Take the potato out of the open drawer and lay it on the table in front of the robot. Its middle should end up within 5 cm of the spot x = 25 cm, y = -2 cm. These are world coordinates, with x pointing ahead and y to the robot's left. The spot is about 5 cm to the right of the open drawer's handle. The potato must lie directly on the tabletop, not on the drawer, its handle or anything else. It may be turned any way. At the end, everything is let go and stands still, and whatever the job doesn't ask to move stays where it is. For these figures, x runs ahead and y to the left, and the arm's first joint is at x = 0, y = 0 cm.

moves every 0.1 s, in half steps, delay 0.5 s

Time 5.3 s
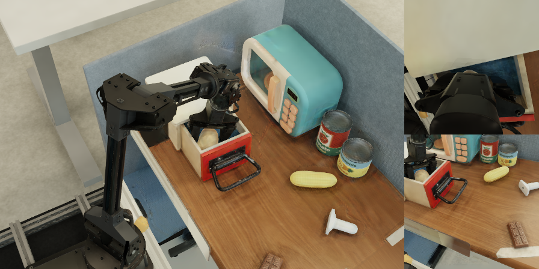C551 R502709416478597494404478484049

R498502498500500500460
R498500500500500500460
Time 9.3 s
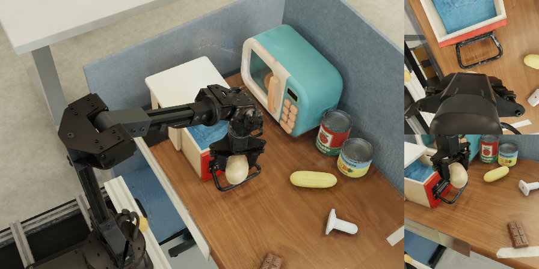C551 R515698389497600498401497485038

R501536486
R500536492
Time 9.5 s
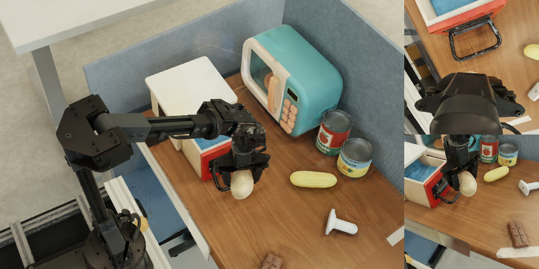C551 R517701384502600500401502485038

R497536493
R499530496
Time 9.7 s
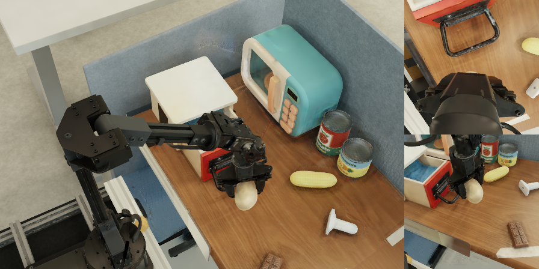C551 R519705381508600501401508486038

R496526497
R496524497
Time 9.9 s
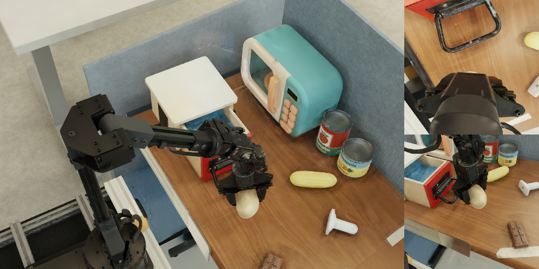C551 R520708379510600501401510486038

R497524495
R496522497502500500490
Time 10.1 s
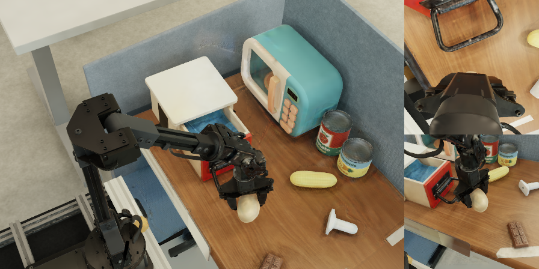C551 R520711378510600500402510485038

R496520497
R494514499
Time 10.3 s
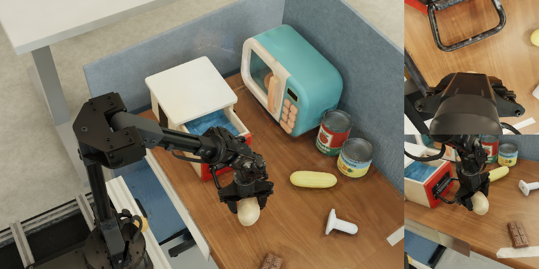C551 R521713378510600500402510485038

R496510499
R496508499
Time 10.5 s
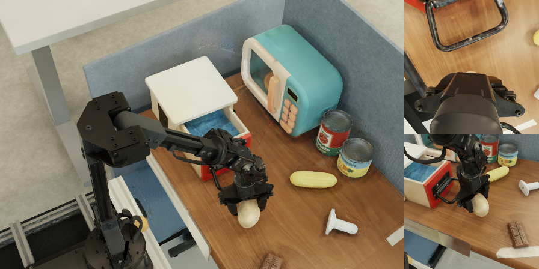C551 R521715378510600500402510485038

R494510499
R496508499
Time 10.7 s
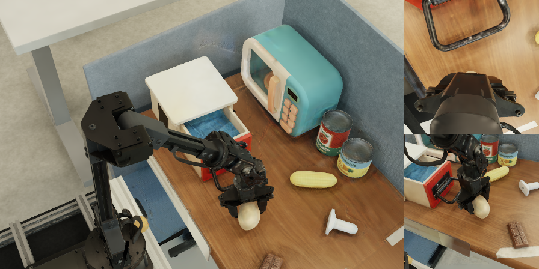C551 R521716378510599500402510484038

R494508499
R498506500
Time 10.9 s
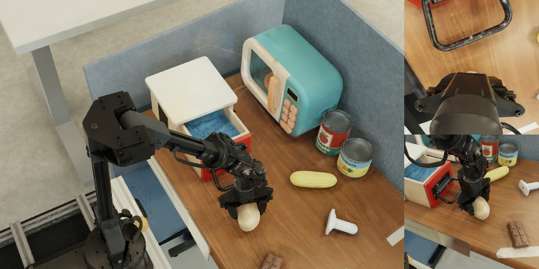C551 R521717377510599500402510484038

R498504500
hold
hold
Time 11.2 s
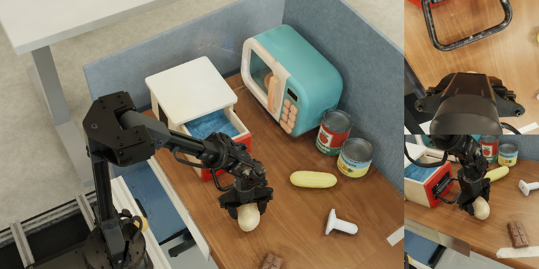C551 R521717377510599500402510484038

hold
hold
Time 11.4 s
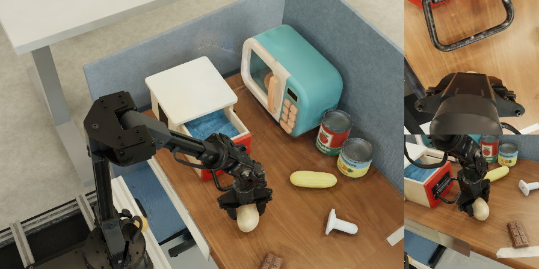C551 R520717377510600501402510485038

R500500500500500500514
R500500500500500500511
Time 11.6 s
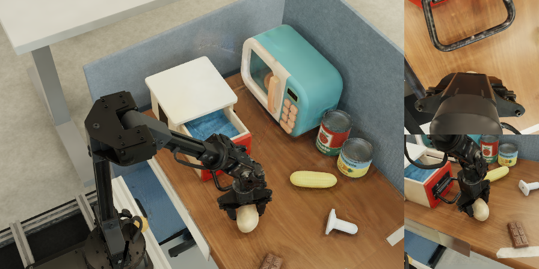C551 R520718377510600501402510485038

R500500500500500500509
hold
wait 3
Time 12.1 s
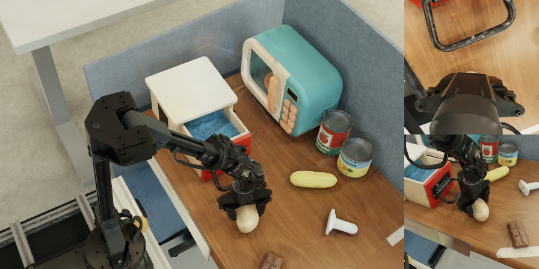C551 R520718377510600501402510485043

R502484500
R500468500
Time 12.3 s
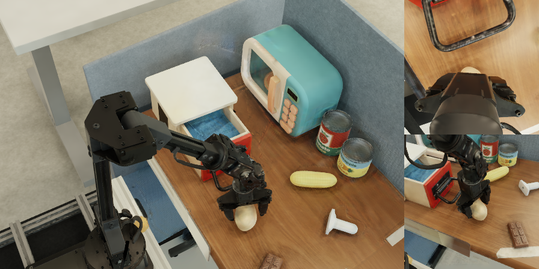C551 R520718377510600501402510485048

R500450500
R502438500
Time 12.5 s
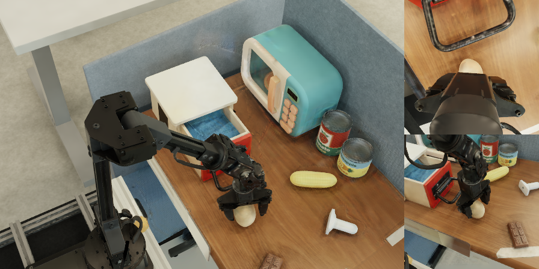C551 R520718377510600501402510485048

R508426502
R506420499
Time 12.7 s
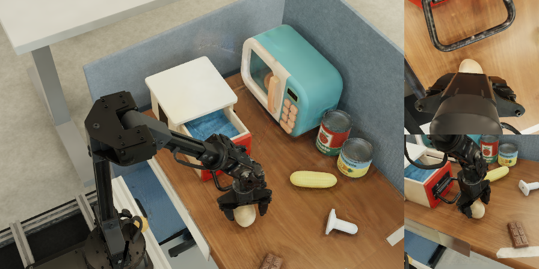C551 R520718377510600501402510485048

R506446499
R507476497
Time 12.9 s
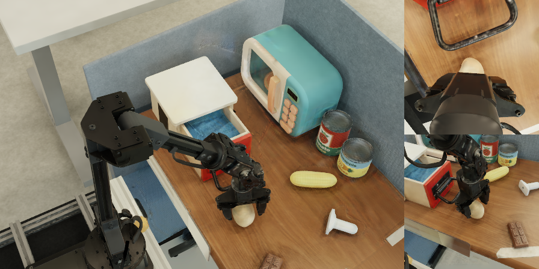C551 R519716377507600500401507484048

R503492496
R503494496
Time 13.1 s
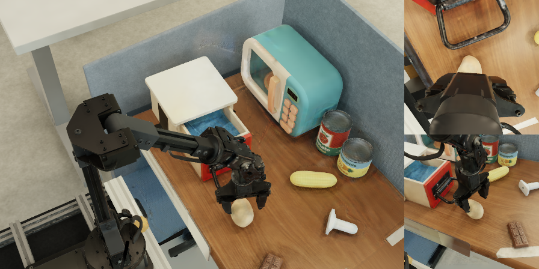C551 R519708377507600501401507484048

R503494496
R503492496
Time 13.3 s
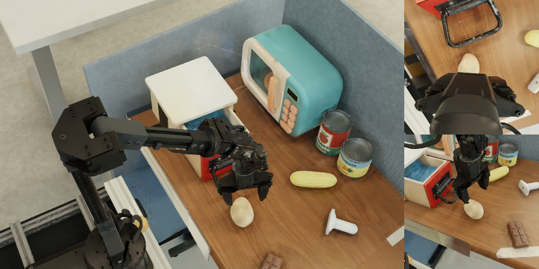C551 R519703378508600501402508484048

R500496498
R502496498
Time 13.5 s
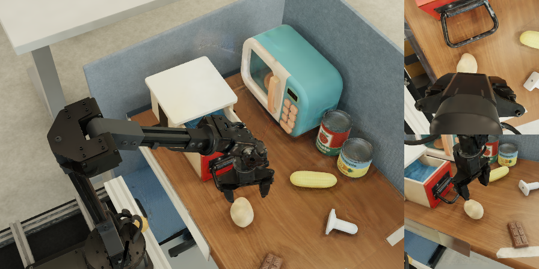C551 R520702378508600502402509485048

hold
hold
hold
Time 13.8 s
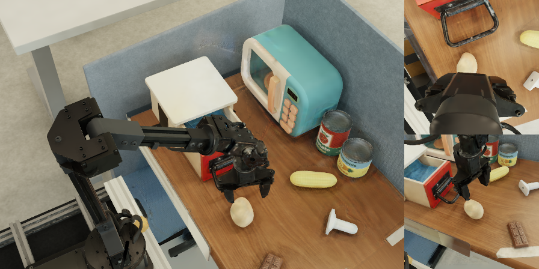C551 R520702377508600501402508484048

hold
hold
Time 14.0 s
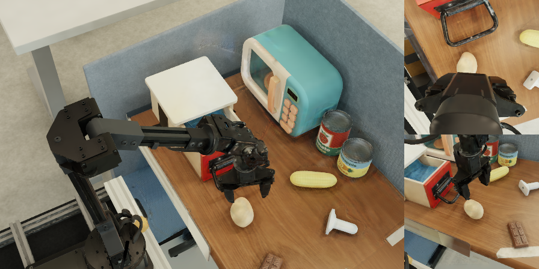C551 R520702377508600501402508485048

hold
hold
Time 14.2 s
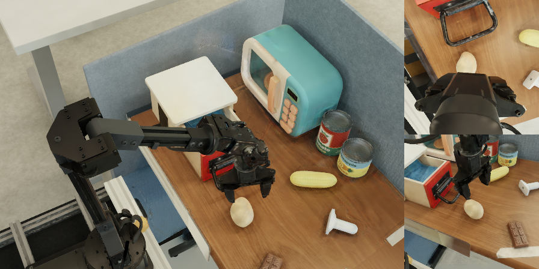C551 R520702377509600501402509485048

hold
hold
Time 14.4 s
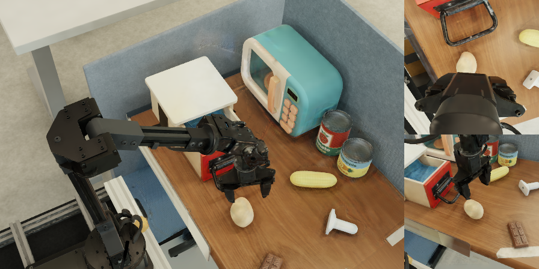C551 R520701377509600501402509485048

hold
hold
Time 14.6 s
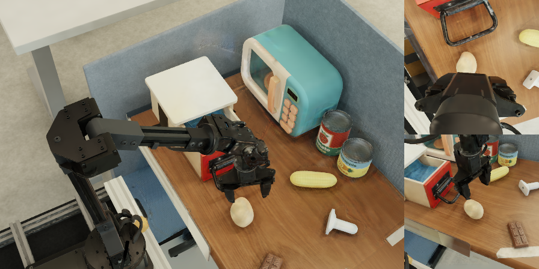C551 R520701377509600501402509485048

hold
hold
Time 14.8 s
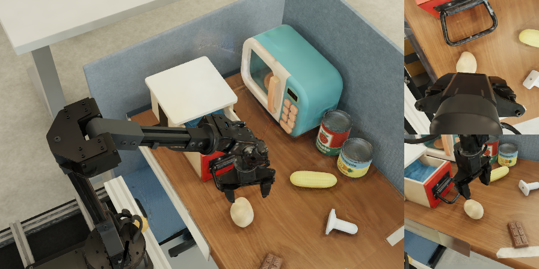C551 R520701377509600501402509485048

hold
hold
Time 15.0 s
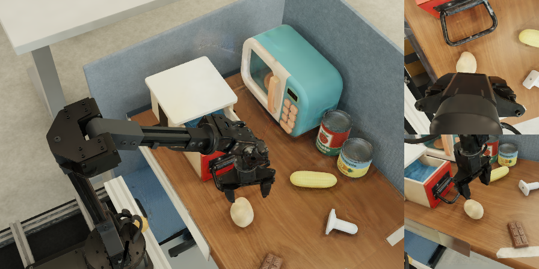C551 R520701377509600501402509485048

done
